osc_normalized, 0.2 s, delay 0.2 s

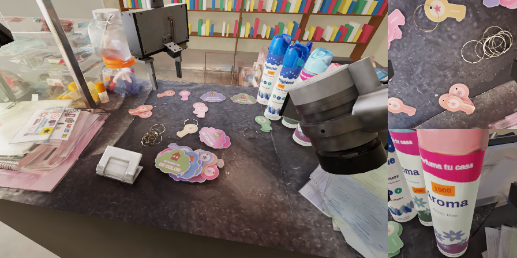R 536 -226 169, 87 -38 -30, -40 -92 0, 82. L 585 156 168, -4 -7 -100, -86 51 0, 82. Base. Head 9 41. Camera 140 13 394, 74 12 -66, 16 -99 0

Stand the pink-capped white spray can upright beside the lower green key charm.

[0.084, -0.034, -0.048, 0.011, 0.010, -0.002, -1.00, 0.000, 0.000, 0.000, 0.000, 0.000, 0.000, -1.00, 0.000, 0.000, 0.000, 0.000, 0.000]
